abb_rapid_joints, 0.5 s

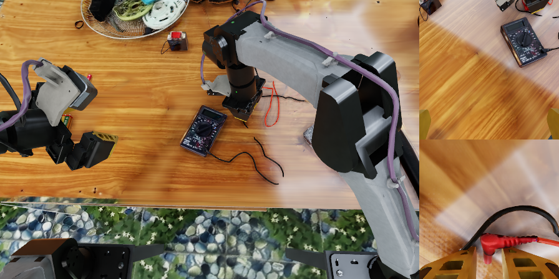R joints 37 147 128 -82 5 -23, 368 -52 13, -9 -18 -98, 87 -49 1, 15. L joints 3 58 51 -50 30 41, 251 241 195, 50 -47 -73, -72 -69 -5, 93. Camera 62 14 572, 38 5 -93, 3 -100 -4
T_ROB_R: MoveAbsJ [36.8,147.0,128.4,-81.8,5.0,-23.3], vmax, fine, tool0;
T_ROB_R: g_MoveTo 15.5;
T_ROB_L: MoveAbsJ [3.0,57.6,50.7,-50.2,29.8,41.4], vmax, fine, tool0;
T_ROB_L: g_MoveTo 93.0;

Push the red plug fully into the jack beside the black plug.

T_ROB_R: MoveAbsJ [36.8,147.5,129.9,-82.6,5.1,-22.8], vmax, fine, tool0;
T_ROB_R: g_MoveTo 15.0;
